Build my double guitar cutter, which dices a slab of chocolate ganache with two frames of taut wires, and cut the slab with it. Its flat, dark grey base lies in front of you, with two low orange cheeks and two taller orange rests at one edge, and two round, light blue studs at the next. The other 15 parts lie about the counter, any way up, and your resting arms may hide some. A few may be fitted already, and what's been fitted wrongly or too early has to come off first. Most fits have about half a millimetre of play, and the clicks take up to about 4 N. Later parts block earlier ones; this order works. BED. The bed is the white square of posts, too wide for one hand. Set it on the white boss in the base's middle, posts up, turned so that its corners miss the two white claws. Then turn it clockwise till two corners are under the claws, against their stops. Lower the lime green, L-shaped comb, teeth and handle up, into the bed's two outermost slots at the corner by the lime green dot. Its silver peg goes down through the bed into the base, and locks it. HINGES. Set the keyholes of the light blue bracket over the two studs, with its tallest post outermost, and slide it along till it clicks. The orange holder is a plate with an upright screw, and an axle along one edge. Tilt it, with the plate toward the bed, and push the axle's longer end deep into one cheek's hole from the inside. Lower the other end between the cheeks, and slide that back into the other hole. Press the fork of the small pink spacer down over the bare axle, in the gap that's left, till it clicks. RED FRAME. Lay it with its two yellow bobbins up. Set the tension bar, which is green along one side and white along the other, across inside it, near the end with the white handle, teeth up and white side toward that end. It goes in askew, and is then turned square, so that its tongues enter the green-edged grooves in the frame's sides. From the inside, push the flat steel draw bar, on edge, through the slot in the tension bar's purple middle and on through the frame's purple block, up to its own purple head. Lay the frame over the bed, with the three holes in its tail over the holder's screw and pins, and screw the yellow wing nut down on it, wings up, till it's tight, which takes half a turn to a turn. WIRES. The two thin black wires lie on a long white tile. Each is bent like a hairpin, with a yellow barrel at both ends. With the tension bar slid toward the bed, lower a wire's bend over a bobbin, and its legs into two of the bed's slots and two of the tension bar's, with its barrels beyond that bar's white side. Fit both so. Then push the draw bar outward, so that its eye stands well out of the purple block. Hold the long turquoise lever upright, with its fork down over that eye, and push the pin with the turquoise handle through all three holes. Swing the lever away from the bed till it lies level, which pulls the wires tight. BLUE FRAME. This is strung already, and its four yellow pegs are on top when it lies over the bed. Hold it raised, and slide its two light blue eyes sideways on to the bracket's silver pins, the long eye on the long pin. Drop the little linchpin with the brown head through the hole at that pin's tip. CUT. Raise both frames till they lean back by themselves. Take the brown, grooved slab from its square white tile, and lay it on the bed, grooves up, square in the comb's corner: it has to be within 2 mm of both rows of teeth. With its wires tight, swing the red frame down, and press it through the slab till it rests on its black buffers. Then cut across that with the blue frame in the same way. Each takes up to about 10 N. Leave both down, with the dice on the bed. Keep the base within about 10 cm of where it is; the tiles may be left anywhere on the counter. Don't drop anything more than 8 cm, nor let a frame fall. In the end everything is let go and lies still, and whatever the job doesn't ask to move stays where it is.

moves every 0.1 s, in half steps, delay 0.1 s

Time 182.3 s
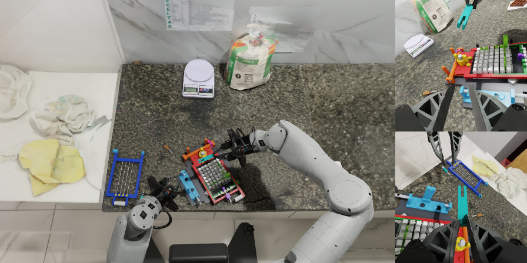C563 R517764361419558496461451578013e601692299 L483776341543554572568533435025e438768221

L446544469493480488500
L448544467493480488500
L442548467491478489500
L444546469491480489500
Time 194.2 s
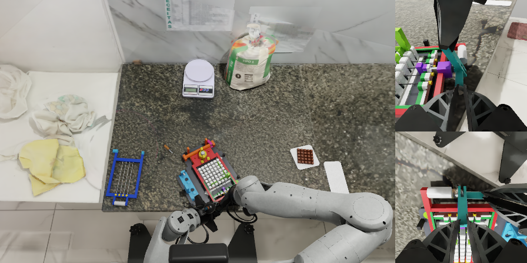C563 R536795332485595527413501450013e610693288 L532805325571556543549505413010e456771223

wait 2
L502500500500500500514
L502500500500500500510
L502500500500500500507
L496502502
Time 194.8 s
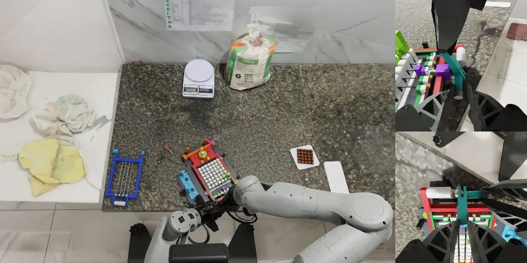C563 R536795332485595527413500450013e610693288 L533804325572555543548505413020e456771223

L496502502
L496504500
L479492491
L465478480
L456472475
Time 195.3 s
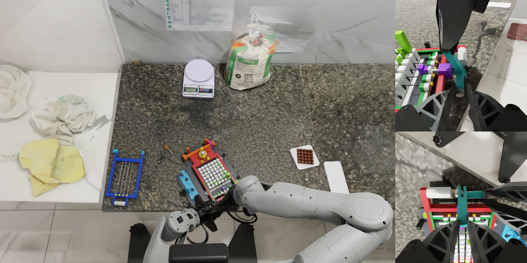C563 R536795332485595527413500450013e610693288 L529802324572555543549505413020e455770221

L456472473
L473486484
L490498493
R509498487
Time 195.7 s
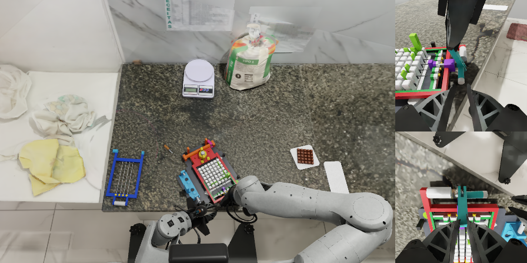C563 R536795332485595527413500450013e611693287 L524798321571555543549505413020e451769218

R517496475
R522504465
R524516459
R522522461
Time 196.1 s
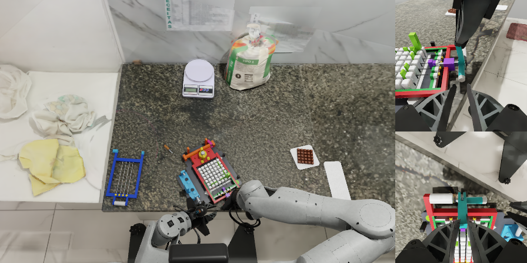C563 R539794328484595528413501450013e614694283 L524798321571555543549505413020e451769218

R520528463
R520538463
R520544463494502498490
R516548469494502498490
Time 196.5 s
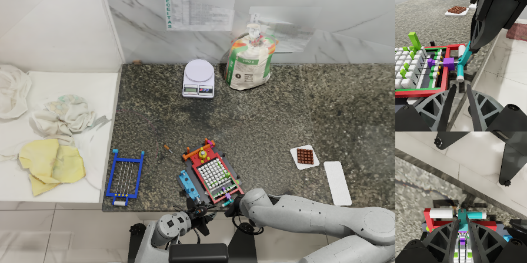C563 R542798323485595528414501450013e616696280 L524798321571555543548505413020e451769218

R500500500500500500490
R500500500500500500490
R495486512
R496492508
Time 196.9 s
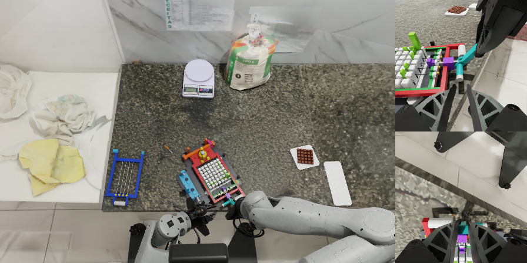C563 R542799322485595528414501450012e616697279 L524798321571555543548505413020e451769218

R496492508
R498494508
R498494508
R498500506
R500504502
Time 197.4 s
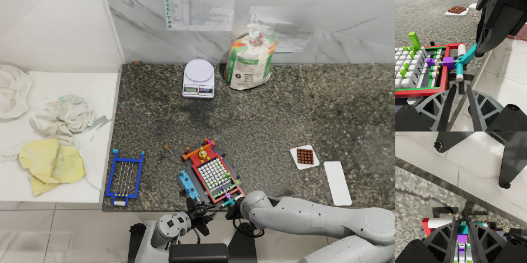C563 R542799322485595528414501449012e616697279 L524798321571555543548505413020e451769218

R502508500
R502510498
R504512496
R504514496
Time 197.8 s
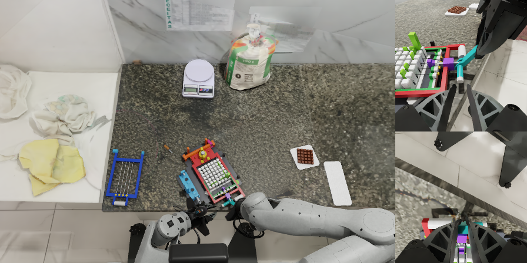C563 R542800322485594529414502449012e616697279 L524798321571555543548505413020e451769218

R506516494
R506520494
R506524492
R506528492
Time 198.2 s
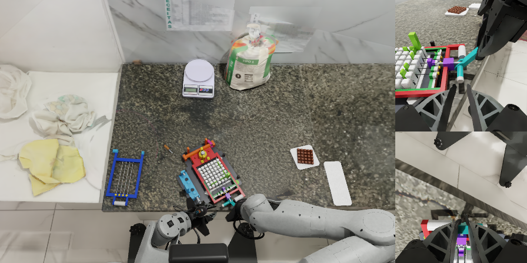C563 R542801321484594530414502449013e617698279 L524798321571555543548505413020e451769218

R506528494
R506530496
R506530496
R504528498
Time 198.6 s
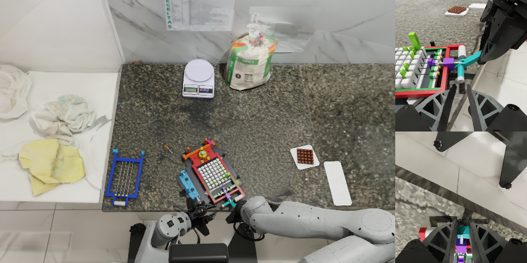C563 R543805320485594529414502449013e616699280 L524798321571555543548505413020e451769218

R502518502
R500514504
R500512504
R500510504
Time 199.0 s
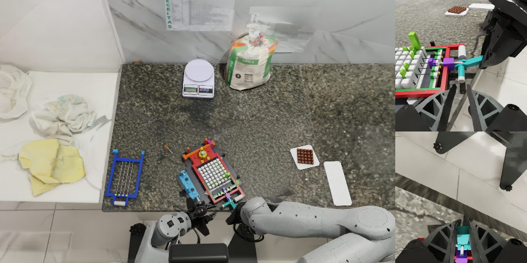C563 R543808320485595528414502449013e615700281 L524798321571555543548505413020e451769218

R498506504
R498502504
R498500504
R498500504
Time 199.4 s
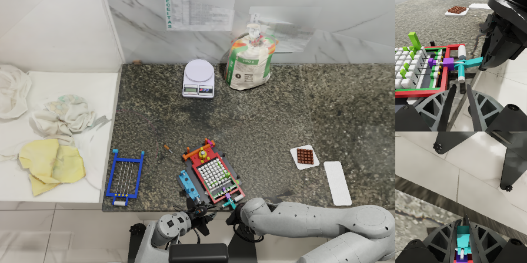C563 R543809320485595528414501450012e615700282 L524798321571555543548505413020e451769218

R498500504
R498500504
R498500504
R498500504
R498500504
R498500504
R498500504
R498500504
R498500504
R498496506
R496494508
R496494508502500502514
R496496508502500502509
R498496506502500500505
hold
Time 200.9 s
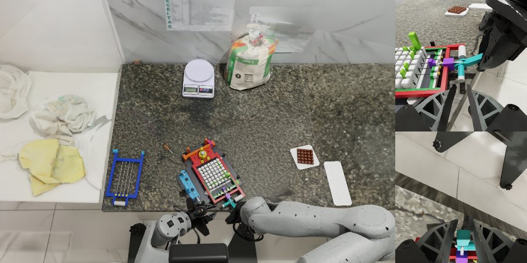C563 R543808321485594529414502449021e615700282 L524798321571555543548505413020e451769218

hold
hold
R500480498
R502460496
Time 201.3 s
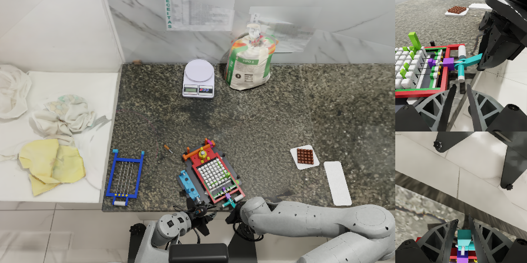C563 R543805320485595529414502449020e616699280 L524798321571555543548505413020e451769218

R502450498
R502450498
R502470500502500502486
R500488502502500502486
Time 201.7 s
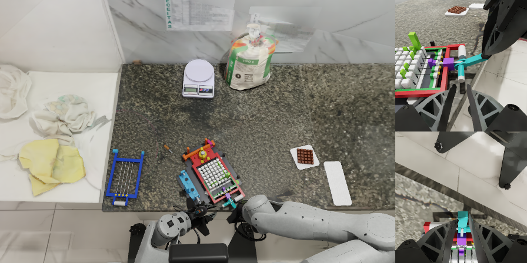C563 R543798320484594530414501449013e618698276 L524798321571555543548505413020e451769218

R502500498498500500493
R502502496
hold
hold
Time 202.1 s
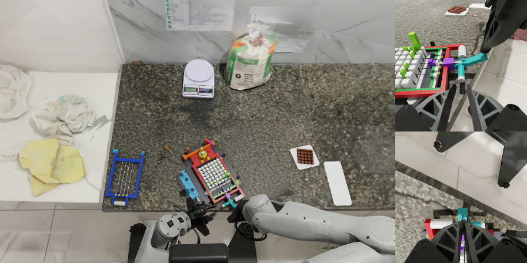C563 R543798320484594529414501449002e618698275 L524798321571555543548505413020e451769218

hold
R500510500
R500518500
R500514498
R502512496
R500514498
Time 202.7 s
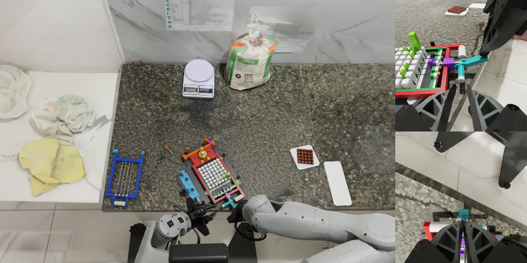C563 R543800320484594529414501449002e618698276 L524798321571555543548505413020e451769218

R500516498
R502514498
R502510496
R502512498
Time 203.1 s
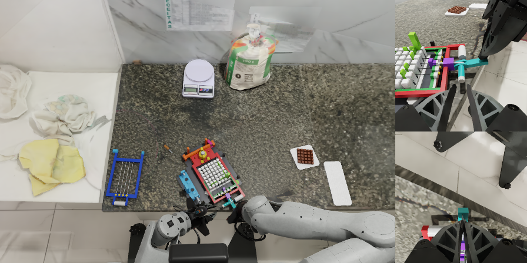C563 R543802320484594529414501449002e617698278 L524798321571555543548505413020e451769218

R500514498
R500512498
R500506496
R502502496
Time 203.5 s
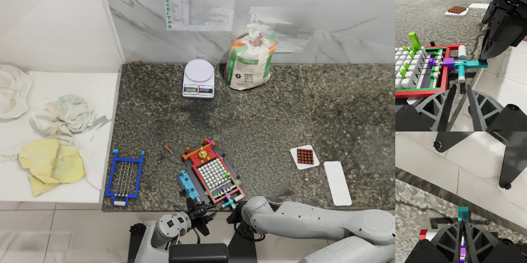C563 R543804320484594529414501449002e617698278 L524798321571555543548505413020e450769219

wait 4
R500490498 L481482511498504506508
R500478498 L459464522497506512508
R500470500 L446448539501506514505
R498478504 L464464530503504510500
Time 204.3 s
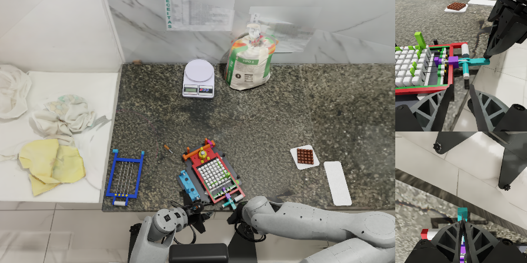C563 R544801319485595528414501449002e618698276 L518793323569561538545504411027e446771225

R498476504 L464466530503504512500
R498472504 L456462529497508514500
R498466506 L444452541501508516500
R498476506 L460466534503504512500e466498560
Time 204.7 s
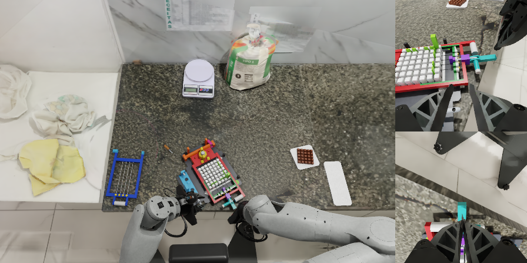C563 R544797318485595528414501449002e619698273 L510786328566568533540506409027e439772237

R498488506 L458476533501504512500
R498494504 L448480533497508514500
R498496504 L433478546499508518500
R498496504 L454484535501504514500e436470562
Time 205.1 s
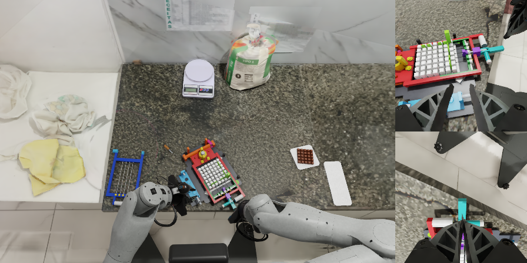C563 R544796319484595528414501449002e619697272 L499782334560575529534508406027e428768252

R498496504 L454492533499506514500e431460558
R498496504 L442502534497510518500
L429498546497508520500
L454496531499506514500e450456543
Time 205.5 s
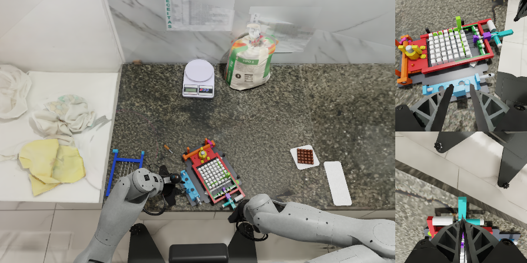C563 R544795319484595529414501449002e619697272 L489782340554581523528508405027e418762262

L454496531499506514500e448448541
L440502534497508518500
L429498544497508520500
L454498531499506514500e466452534
